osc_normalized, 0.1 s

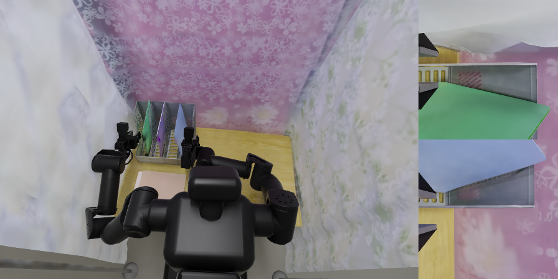R 484 109 200, 85 -4 -53, -5 -100 0, 31. L 492 427 198, 85 -3 -53, -4 -100 -1, 32. Camera -161 13 1268, 51 0 -86, 4 -100 2

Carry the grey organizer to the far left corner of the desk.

[-0.034, 0.000, 0.005, 0.003, 0.004, -0.001, 0.41, -0.033, -0.003, 0.008, 0.000, 0.000, 0.000, 0.39]
